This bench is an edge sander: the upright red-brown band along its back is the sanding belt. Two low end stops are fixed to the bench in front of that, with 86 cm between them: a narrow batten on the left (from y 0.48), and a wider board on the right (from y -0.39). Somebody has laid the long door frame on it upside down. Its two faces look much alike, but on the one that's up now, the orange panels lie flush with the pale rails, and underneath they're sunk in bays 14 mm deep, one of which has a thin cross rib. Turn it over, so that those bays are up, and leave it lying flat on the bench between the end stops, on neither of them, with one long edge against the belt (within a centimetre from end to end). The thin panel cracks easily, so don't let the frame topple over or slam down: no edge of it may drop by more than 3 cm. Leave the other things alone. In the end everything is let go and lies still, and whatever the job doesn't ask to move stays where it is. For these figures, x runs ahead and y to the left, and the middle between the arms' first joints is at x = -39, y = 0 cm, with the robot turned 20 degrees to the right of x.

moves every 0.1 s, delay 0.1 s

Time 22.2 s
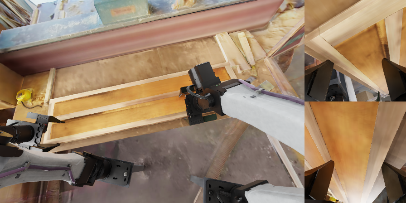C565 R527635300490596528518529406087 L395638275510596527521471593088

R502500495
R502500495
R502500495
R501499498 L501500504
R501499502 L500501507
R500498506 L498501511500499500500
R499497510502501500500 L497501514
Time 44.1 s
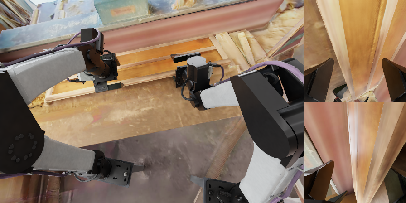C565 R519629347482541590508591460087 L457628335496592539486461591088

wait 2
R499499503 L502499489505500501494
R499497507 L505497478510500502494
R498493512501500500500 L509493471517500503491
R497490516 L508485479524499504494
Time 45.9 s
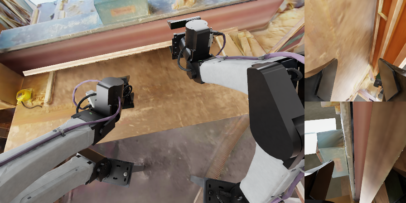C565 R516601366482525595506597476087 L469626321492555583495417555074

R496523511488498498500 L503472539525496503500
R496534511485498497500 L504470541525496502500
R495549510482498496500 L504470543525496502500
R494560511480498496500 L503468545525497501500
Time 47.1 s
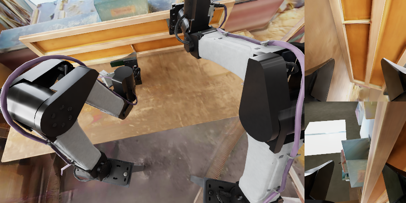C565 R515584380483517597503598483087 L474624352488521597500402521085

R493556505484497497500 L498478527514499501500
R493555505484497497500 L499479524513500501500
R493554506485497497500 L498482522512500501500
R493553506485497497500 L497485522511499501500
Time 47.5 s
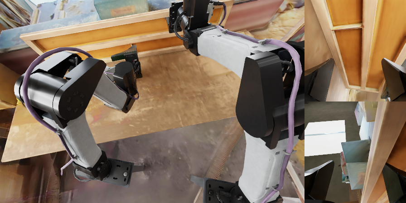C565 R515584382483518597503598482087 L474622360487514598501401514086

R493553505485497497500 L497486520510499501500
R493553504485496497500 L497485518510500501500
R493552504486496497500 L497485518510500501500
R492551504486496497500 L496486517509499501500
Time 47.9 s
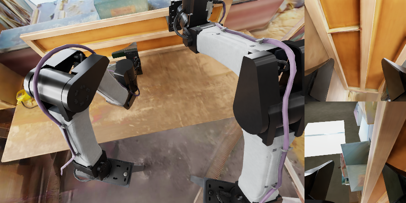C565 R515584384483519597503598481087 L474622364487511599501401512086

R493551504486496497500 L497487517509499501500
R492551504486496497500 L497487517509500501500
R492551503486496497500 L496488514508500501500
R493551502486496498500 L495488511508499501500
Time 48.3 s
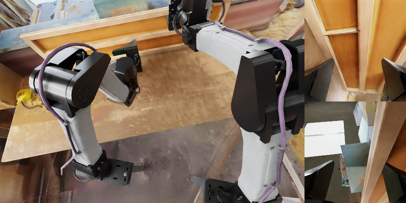C565 R514584385484519597504598481087 L474622367487509599501400510086

R493551501487496498500 L497488508508499501500
R493551500487496498500 L497488508508499500500
R493551500487496498500 L497488508507499500500
R493551500487496498500 L497488508507499500500
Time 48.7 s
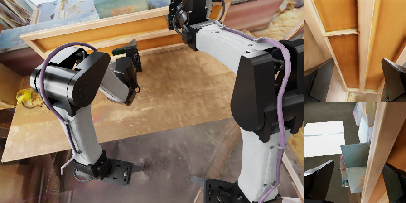C565 R514584385484520597504598481087 L474622368487509599501400509086

R494550500487497498500 L497488507507499500500
R494549498487497497500 L497491504505500500500
R494549497487498497500 L499493502504500500500
R495547496487498496500 L500494500
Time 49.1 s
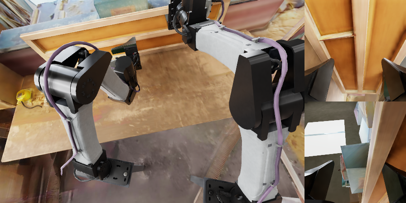C565 R514585386482519597503598481087 L473620370487504599502400505086

R497542496488499496500 L501497500
R498534495489499497500
R499527494491500497500
R500520495493500498500 L501502500
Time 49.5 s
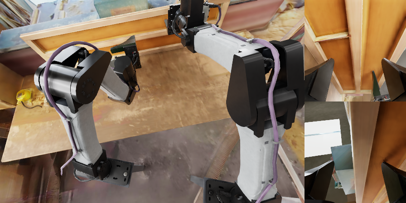C565 R514591387481524595504597476087 L473618370487502599502400502086

R501516496494500498500 L501502500
R502510497496500498500
R501505498
hold
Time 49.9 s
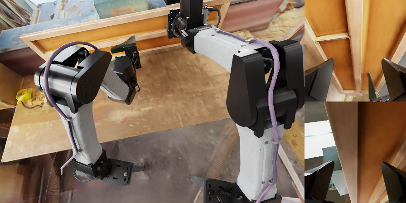C565 R514596386482530594505595470087 L473618370487502599502400502086

R500498500
R500496500
R500495500
R500496500
R500496500
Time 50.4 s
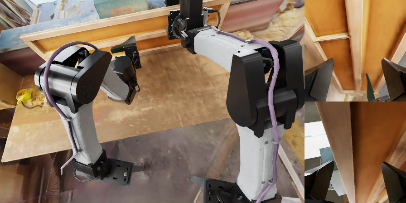C565 R514597385482531593506595469087 L473618370487502599502400502086

R500496500
R500495500
R500496500
R500496500 L501504506
R500496500 L503506512
R500496500 L504507519
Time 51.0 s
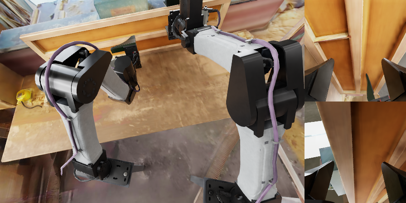C565 R514597385482531593506595469087 L474618371487501599501400502086

R501496500 L503508521
R501496500 L500508521
R500496500 L496508521497499501500
R500496500 L493509519496499501500
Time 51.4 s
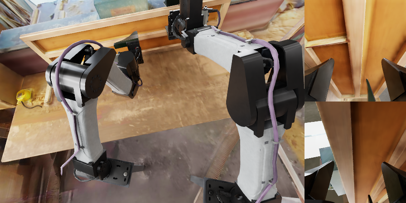C565 R514597385482531593506595469087 L476618378487499599501400500086

R500496500 L493509517496499501500
R500496500 L495509512496500501500
R500496500 L496509510496500501500
R500496500 L496508509496500501500
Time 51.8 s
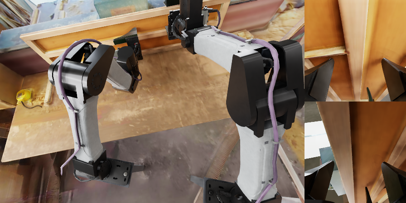C565 R514597385482531593506595469087 L474618383487500599501400500086

R500496500 L495507510497499501500
R500497500 L494505511497499501500
R500497500 L494503511497499501500
R500497500 L494504508497499501500
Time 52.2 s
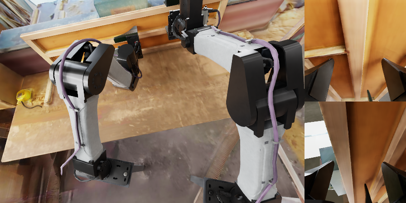C565 R514597385482531593506595469087 L475618385487500599501400500086

R500497500 L494504505497499501500
R500497500 L494505503497499501500
R500498500 L494505503497499501500
R500498500 L494505503497499501500
R500498500 L494504503497499501500
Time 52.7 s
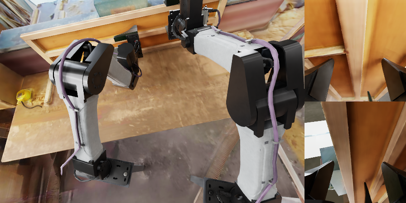C565 R514596385482531593506595470087 L475618386488501599501400501086

L494504503
L494503503
L494502502
L495501502
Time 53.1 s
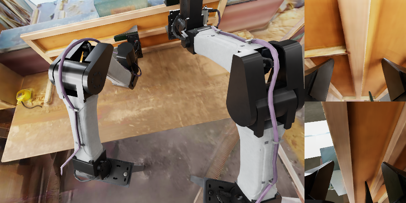C565 R514596385482531593506595470087 L475619386489502599502400502086

L494502501
L494502501
L494502501
L494502502
L494502502
L494502502
L494502502
L494501501
L494502502499498500460
L494502502499498500460
L494502501499498500464
L493505501498497501488
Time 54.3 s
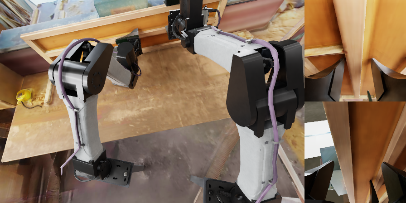C565 R514596385482531593506595470087 L475618386490501599501400501046

L493505501498497501492
L493505501498497501500
L493505501498497501500
L493505501498497501500
L493505501498497501484
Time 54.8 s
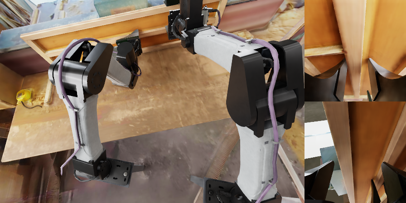C565 R514596385482531593506595470087 L475618387490501599501400501037

L493505501498497501484
L492504499498496501489
L500500500500500500500
L500500500
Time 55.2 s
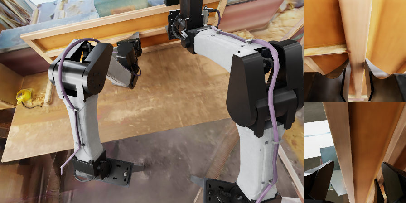C565 R514596385482531593506595470087 L475619386490503599501400503025

hold
L499500500500500500507
L499500500500499500490
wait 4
R502497491 L500497497498498500490
R503494481 L500494495496497499490
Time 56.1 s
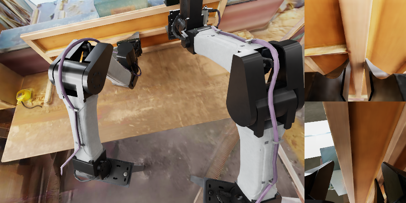C565 R514596385482531593506595470087 L475619386490503599501400503025

R505493470 L501493489492496499490
R506491466 L501489484489495498490
R505496463 L502490475484495498490
R504502463500500501500 L501491469482495498490
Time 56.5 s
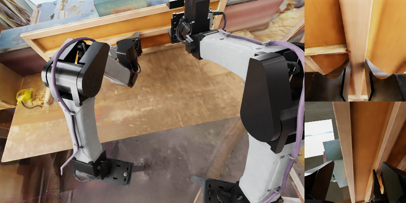C565 R516593375482532593507595469087 L476619385490511599500401511025

R503509461497500500500 L500491463480495498490
R502512460495500500500 L503490460479496498490
R500510472496500500500 L505490468486498499490
R502512472495501500500 L506489471487499499490
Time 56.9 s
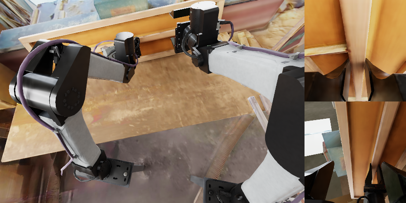C565 R518594362481534592507594467087 L474620376487535593495406535025

R503517469493501499500 L507487475488500499490
R504521470492501499500 L507487478490500500490
R504521468491501499500 L508488480488501499490
R505525465488502498500 L507488481486500499490
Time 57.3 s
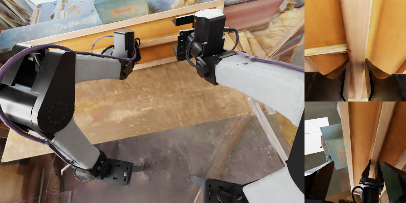C565 R520593353481536591507593465087 L475621369487550585492414550024

R504529469488502498500 L506487483488500499490
R505532466486502497500 L506488481486501499490
R507536464485502497500 L506488481485501498490
R509540459483503496500 L506489480482501498490
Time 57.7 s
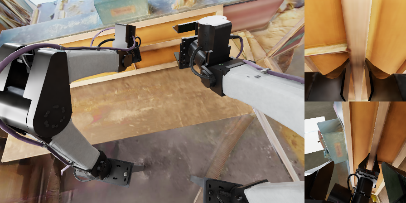C565 R520594343480540589508592460087 L476624365489566574490425565024

R509539460482503496500 L506490482481500497490
R507537466484503496500 L505491486481499496490
R508537470484503496500 L504494491482498496490
R507535479486503496500 L502494498484497496490
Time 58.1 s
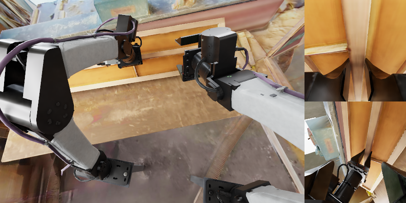C565 R522598332480548585509588453087 L478627356492585552491447585024

R506530486488503497500 L502493501486497495490
R504526492491503497500 L505492505487498495490
R504524493492502497500 L507492507487498495490
R504523493493502497500 L508494508487499495490
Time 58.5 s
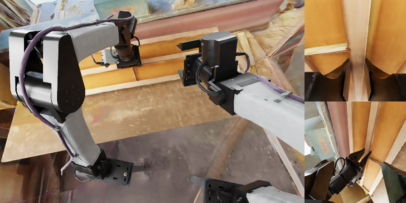C565 R522600330481552583509585449087 L476632353494596529487471595024

R504523493493502497500 L509495507487499494490
R503520494493502497500 L508493503491500495490
R502514497495502498500 L508491501492500496490
R501509499497501499500 L508490499493500496490
